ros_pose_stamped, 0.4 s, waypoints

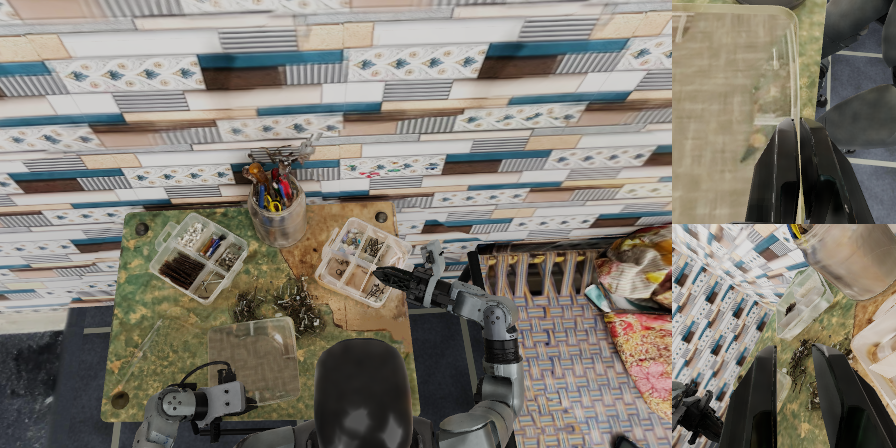R 314 -51 187, 42 89 -15, 51 -37 -78, 18. L 100 194 72, 8 -74 -67, -99 -11 0, 2. Camera -38 52 1095, 45 -2 -89, -3 -100 1
right_pose: {position: {x: 0.3141, y: -0.0506, z: 0.1875}, orientation: {x: -0.752, y: -0.083, z: -0.342, w: 0.557}}
right_gripper: {position: 0.0178}
left_pose: {position: {x: 0.0998, y: 0.1938, z: 0.0719}, orientation: {x: 0.680, y: -0.610, z: 0.302, w: 0.272}}
left_gripper: {position: 0.0025}

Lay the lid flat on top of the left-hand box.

right_pose: {position: {x: 0.3140, y: -0.0506, z: 0.1875}, orientation: {x: -0.752, y: -0.083, z: -0.342, w: 0.557}}
right_gripper: {position: 0.0181}
left_pose: {position: {x: 0.2441, y: 0.2293, z: 0.0729}, orientation: {x: 0.808, y: -0.427, z: 0.355, w: 0.194}}
left_gripper: {position: 0.0000}
